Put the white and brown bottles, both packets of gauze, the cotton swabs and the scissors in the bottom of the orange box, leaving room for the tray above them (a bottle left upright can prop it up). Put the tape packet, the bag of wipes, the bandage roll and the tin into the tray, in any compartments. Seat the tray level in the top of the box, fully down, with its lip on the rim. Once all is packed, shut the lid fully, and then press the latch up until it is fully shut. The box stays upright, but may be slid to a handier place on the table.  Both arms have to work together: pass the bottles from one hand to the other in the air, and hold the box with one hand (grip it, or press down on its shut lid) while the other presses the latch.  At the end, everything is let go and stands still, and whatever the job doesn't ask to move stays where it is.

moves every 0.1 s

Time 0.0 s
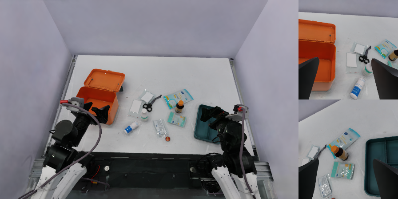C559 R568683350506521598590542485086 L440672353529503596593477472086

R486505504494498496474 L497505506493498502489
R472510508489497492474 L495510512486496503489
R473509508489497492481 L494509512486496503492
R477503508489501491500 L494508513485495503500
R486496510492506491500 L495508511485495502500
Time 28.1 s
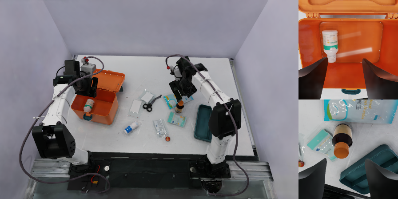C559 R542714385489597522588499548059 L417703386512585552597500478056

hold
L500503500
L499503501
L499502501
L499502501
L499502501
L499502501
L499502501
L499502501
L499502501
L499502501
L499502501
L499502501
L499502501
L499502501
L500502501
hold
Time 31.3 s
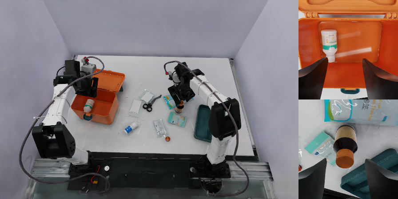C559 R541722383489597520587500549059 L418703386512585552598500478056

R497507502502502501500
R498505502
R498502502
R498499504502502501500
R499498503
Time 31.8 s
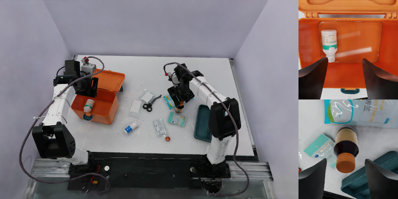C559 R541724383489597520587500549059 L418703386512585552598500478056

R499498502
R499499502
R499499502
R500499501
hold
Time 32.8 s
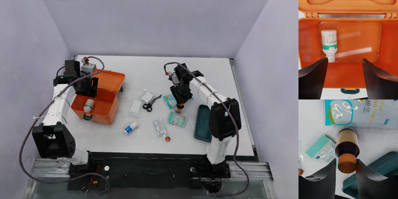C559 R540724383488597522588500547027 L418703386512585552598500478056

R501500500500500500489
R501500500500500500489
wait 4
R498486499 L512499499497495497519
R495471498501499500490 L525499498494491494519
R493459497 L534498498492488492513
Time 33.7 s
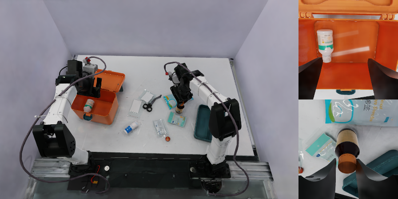C559 R540722382489597521588500547027 L422704386513586549598497480075

R484458496508499505490 L541494497491485490500
R479464493513499508490 L542490496491481489500
R481475490512499509490 L534490496492481490500
R476482491514499510490 L536491495490480490500
R470488496516499512490 L537492494489479489500
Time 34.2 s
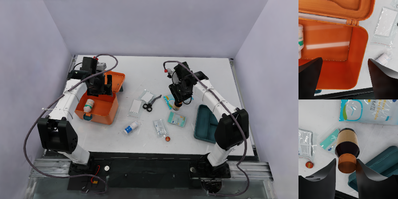C559 R535711378482593533587500549027 L438703385516589542599484495075

R470493499515499511490 L533492495490481491500
R467489500517499512490 L537492494489480491500
R465484504520500514490 L537491494489479491500
R468485505519500513490 L533491495490481492500
R466482504520500514490 L536492493489480492500
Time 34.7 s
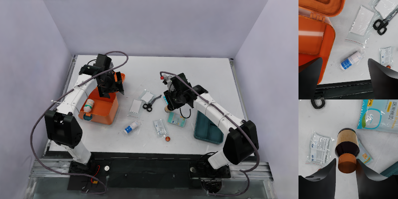C559 R526711373471585544585502553027 L452702384519592535596475513075

R464480507522501514490 L537492493488478492500
R468482508520502513490 L533491495489480493500
R466480507521501514490 L536492494489480493500
R465477508522502515490 L537492493488479494500
R469478509520502514490 L532492493489481494500
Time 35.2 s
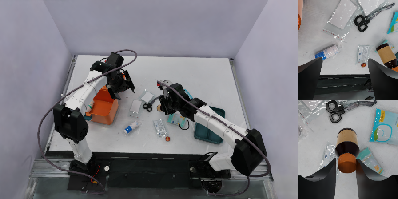C559 R515709368460571558583501556027 L468701383521594527588470536075

R466476507521502515490 L536492493488481494500
R467474509522503515490 L532493493488480495500
R469474508521503515490 L532492493488481495500
R475475510517503513490 L523494492490485497500
R478473513516504512490 L518494491491487497500
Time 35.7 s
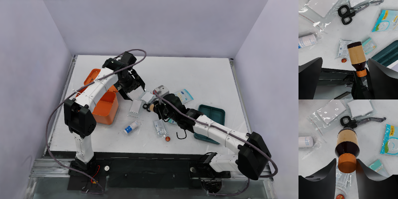C559 R507708366453557568582499557027 L480701383522595521579470553075

R481474513515504512490 L515493492492488497500
R480476509514503511490 L515492494493489497500
R482477507513503511490 L516493493493491498500
R483477508512503510490 L514494493493492498500
R485477509511503510490 L511495493494493498500
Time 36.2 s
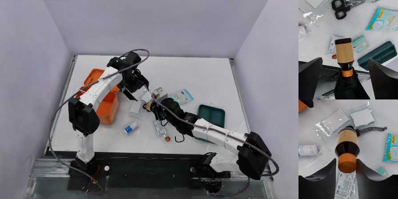C559 R503706366451548573582498557027 L485701382522596518573471562075

R486477509511503510490 L510494492494494498500
R486478508510503509490 L509494492494494499500
R486479507510502509490 L510493493495494499500
R488479507509502508490 L507494493496496499500
R490481508508502508490 L503495493496497500500
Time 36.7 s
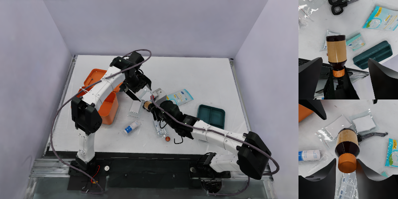C559 R501705366450543575582498557027 L489700382523596516569472567075

R492482508507503507490 L501495494497497500500
R492482508506502507490 L500495494497498500500
R492482508506502506490 L500495494497498500500
R492482508505502506490 L500495494497499500500
R493484507505502506490 L500496495
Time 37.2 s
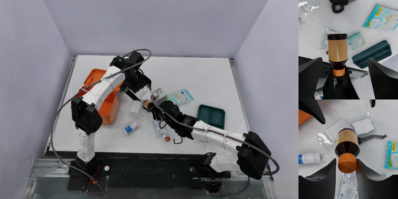C559 R500704366450541576583498556027 L489700381523596515568473568075

R494486506504501505490 L500498496
R495489504503501504490 L500500497
R496493503
R497496501
R498498501
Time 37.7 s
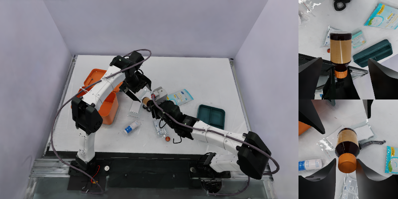C559 R499700368449535579584499554027 L489699380522597513568475569075

hold
hold
hold
hold
R500503500
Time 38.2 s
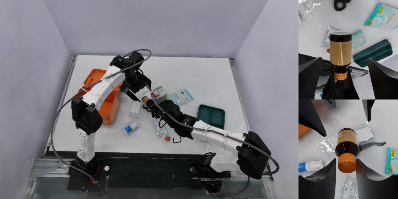C559 R499699368449534579584500554027 L489699380523597513568475569075

R500504499
R501503499
R501502499
R501502499
R501502499
R501502499
R501502499
hold
L507507494501500500493
L512514489501500500493
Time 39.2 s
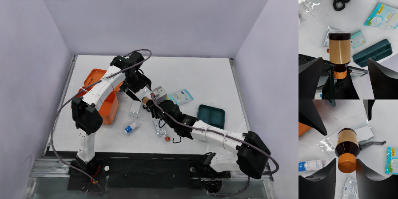C559 R499700368449535579584499554027 L490700380523597513568475569071

L514519485500500500495
L512514485
L507501492504498498500
L503497497505497498500
L500496498505497498500
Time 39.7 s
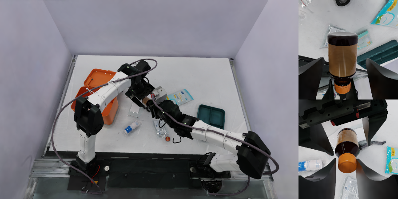C559 R499700368449535579584499554027 L495708375522597510569477568068

L498499498504498499500
L497502497504498499500
L497501497504498500500
L497500497504498500500
L498498499504499499500
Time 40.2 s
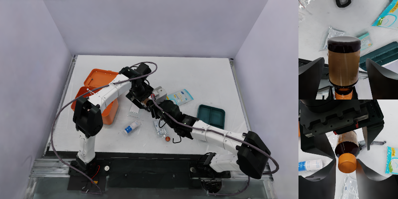C559 R499700368449535578584499555027 L495712374523597510569477569068

L496496499504499500500
L495494499503499500500
L495492499503499500500
L494492498503499500500
L494492498503499500500
L494492498503499500500
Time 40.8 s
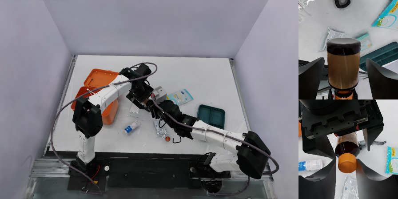C559 R499700368449535578584499555027 L495712374523597511569476569068

L495493499503499500500
L496495500
L497500501
L498503501
L499503501
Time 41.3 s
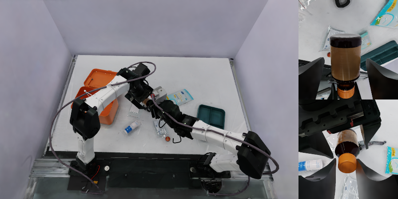C559 R499700368449535578584499555027 L494710374523596514568474568068

L500502500
hold
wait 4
L500501500499500500462
L500501500499500500462
L500501500499500500473
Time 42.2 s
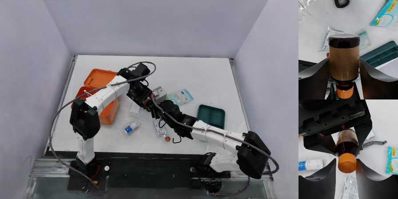C559 R499700368449536578584500555027 L494710374523596514568473569045

L501502499499500501486
L501501499499500501486
L500501499499500501486
hold
hold
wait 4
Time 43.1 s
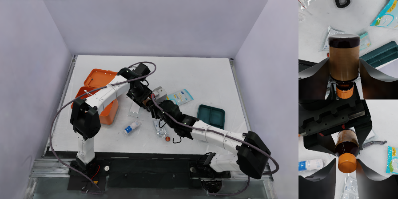C559 R499700368449536578584500555027 L494710374523596514568474569045

hold
hold
R500499501500500499524
R500499501500500500524
R500499501500500500520
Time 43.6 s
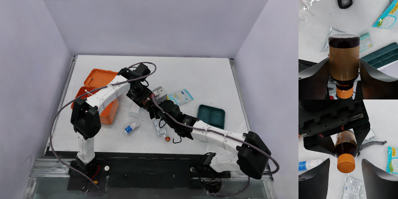C559 R499700368449535578584500555049 L494711374521597513568476569045

L502498501
R499502500 L503496502
R499503500 L503496502
R499503500 L503496502
R509498492499499498532 L498484509505505499490
R517494484499499497532 L493472516508509501490
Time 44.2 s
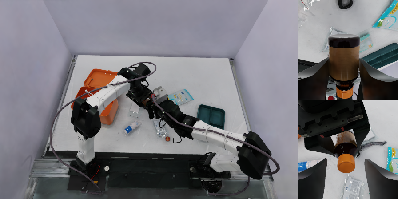C559 R499699367449535578584500555069 L494709374522597514569475568045

R525491477498499496523 L489463520510513502490
R527501480495497491500 L475466518511516506490
R526518485491495484500 L461476511509518510490
R520531491489494481500 L461487504506516511490
R518534494488492480500 L457491498507517511490
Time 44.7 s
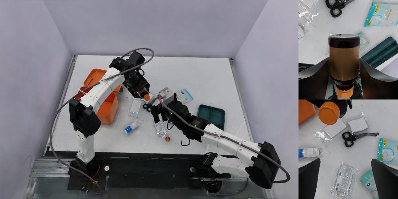C559 R508697362450541576583496556081 L487698381522595523579469553045

R515529497488490482500 L454491493509517509490
R513526498489489483500 L451490490510518508490
R513527498488488484500 L447486489512518508490
R512529496488487484500 L449483493515518507490
R512528496488487485500 L452487495515518507490
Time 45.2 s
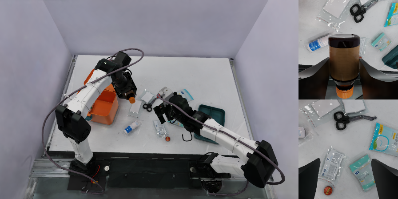C559 R514705364453557568578490562081 L472696378518595526589473538045

R513527497488486485500 L451491496514519508490
R513526497488486486500 L451493498514519509490
R513525497488486487500 L453494499514519509490
R513525496488485487500 L452497502514519509490
R513526495487484487500 L452499506514519510490
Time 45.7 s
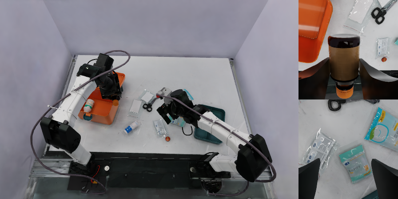C559 R521715366458573554568486572081 L451694376515593535596479516045

R512524495488484488500 L455501509513519509490
R512523495487484489500 L457505513513519510490
R512522494487484489500 L458507516513520510490
R512520495487484490500 L460508517513520509490
R516522495486483490500 L460510518514521509490
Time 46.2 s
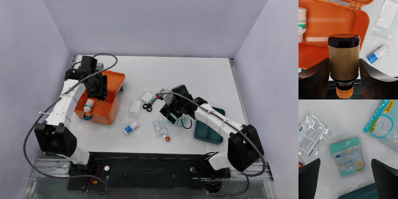C559 R527722368462583541557486581081 L435698379510591540599489501045

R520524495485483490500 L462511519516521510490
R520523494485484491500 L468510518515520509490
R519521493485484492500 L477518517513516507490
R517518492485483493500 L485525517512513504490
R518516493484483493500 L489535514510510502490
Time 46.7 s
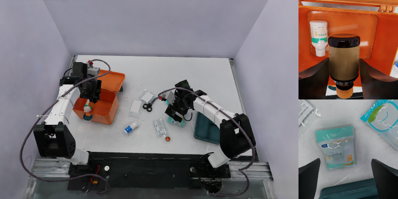C559 R536730370468592524543491590081 L422709382509589545599499483045

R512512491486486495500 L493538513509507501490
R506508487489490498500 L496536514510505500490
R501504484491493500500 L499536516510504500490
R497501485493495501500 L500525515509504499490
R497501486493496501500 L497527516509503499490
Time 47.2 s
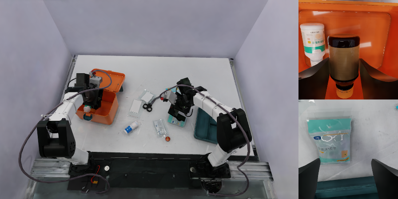C559 R539732371470594517536495593081 L421724382509588547598500480045

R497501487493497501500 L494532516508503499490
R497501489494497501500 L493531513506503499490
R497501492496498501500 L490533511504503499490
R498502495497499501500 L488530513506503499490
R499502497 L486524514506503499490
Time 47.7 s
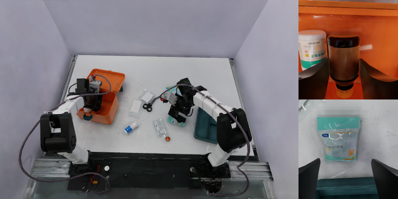C559 R539732368469594511534500594081 L417736384509587548598500481045

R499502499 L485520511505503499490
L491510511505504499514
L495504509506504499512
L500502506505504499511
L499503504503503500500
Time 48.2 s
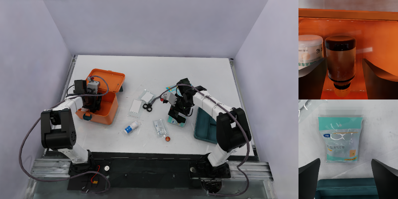C559 R539732367468594510534501594081 L415738386511586550598500480056

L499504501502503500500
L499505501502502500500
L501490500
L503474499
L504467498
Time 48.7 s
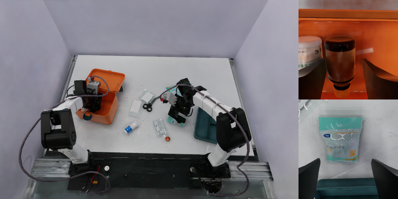C559 R539732367468594510534501594081 L415738386512585551598500478056

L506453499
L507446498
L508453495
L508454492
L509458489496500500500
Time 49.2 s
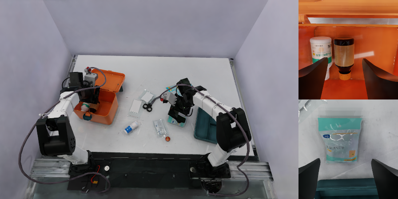C559 R538732368468594510534501594081 L415721389512583554597501478056

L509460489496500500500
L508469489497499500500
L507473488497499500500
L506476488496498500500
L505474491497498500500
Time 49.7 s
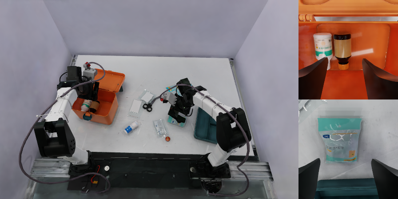C559 R538732368468594511534501594081 L416712388512584553597501477056

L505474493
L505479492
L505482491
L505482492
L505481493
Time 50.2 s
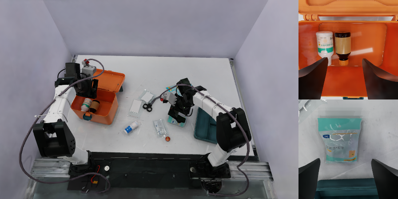C559 R538732368468594511534501594081 L416707388512585552597501477056

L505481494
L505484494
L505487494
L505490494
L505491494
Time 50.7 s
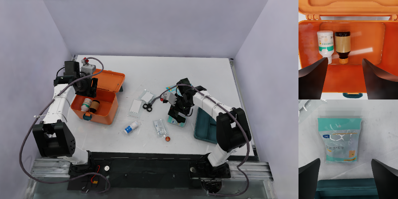C559 R538732368468594511534501594081 L417705387512585552597500477056

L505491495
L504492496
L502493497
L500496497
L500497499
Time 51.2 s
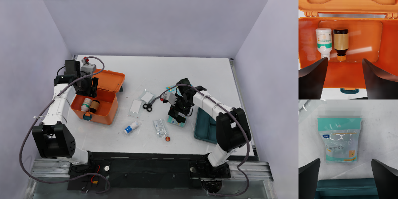C559 R539732368468594511534501594081 L418703386511585551598500478056

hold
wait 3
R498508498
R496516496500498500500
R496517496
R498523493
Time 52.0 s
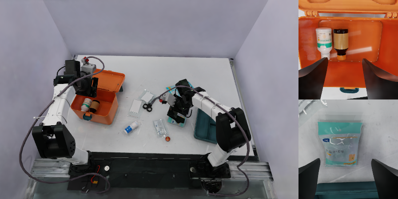C559 R537734368468594512532499595081 L418703386511585551598500479056

R499523494498498499500
R499524494
R500522494
R500519494
R501517494
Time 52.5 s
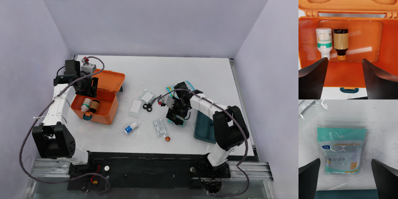C559 R536739368468594511531499595081 L418703386511585551598500479056

R501517494
R502518494
R503519494
R503516494
R503513493
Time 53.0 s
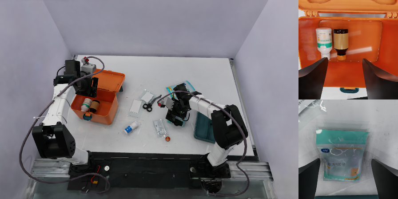C559 R536742368467594511530499595081 L418703386511585551598500479056

R503510494
R503510493
R503510493
R503510493497500499500
R503509493497500499500
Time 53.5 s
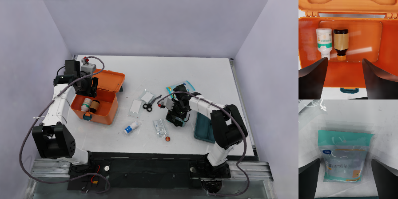C559 R536743367468594511530499595081 L418703386511585552598500479056

R502505495
R502504496
R502504496
R502502496
R502499497
R502499497499500499467
R501500497499500499467
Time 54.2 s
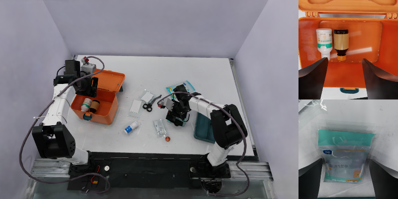C559 R536743367468594511530499595067 L418703386511585552598501479056

R501500496499500499475
R501499496499500500487
R502499497499500500487
R502499497499500500487
R502499497
R502499497
R502499497
R502500497
R502500497
R502500497
R501500497
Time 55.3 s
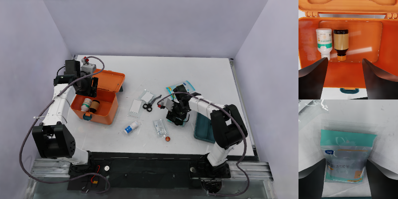C559 R536743367468594511530499595062 L418703386511585552598500479056

R501500498
R501499498
hold
hold
hold
hold
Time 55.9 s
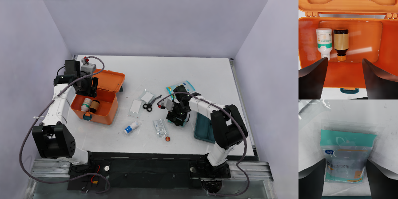C559 R536743366469594510530500595062 L418703386511585552598500479056

hold
R499483501
R499467501
R503455503500503500490
R504446511503506501490
R512456513503513500490
